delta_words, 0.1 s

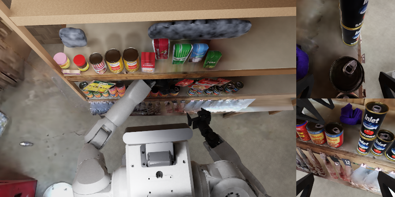R 273 1192 296, -26 47 84, 95 0 30, 89. L 154 1218 478, 73 68 6, 8 0 -100, 89. Camera 1346, 0 95 30, 100 0 0

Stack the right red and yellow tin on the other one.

R right 0 tipaway 0 L left 10 down 6 near 2 tipleft 1 open 1
